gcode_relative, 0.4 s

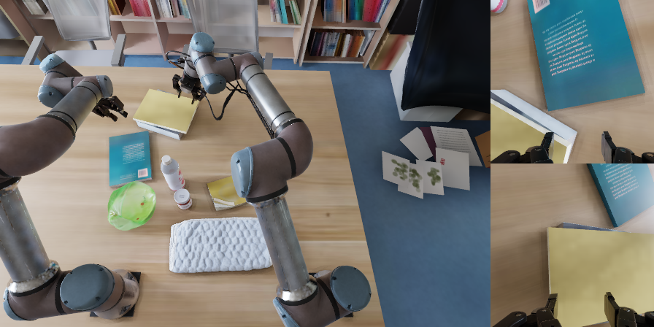R 736 178 162, 9 33 -94, 25 91 34, 55. L 684 468 96, -1 -46 -89, 2 89 -46, 55. Camera -88 -49 1037, 50 -2 -86, 0 -100 2

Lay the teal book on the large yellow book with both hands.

T1 G91 G1 X0.1 Y0.4 Z-0.5 A0.0 B0.0 C0.0 S54.6
T2 G91 G1 X-92.3 Y12.4 Z-13.0 A-1.4 B0.1 C7.6 S54.6
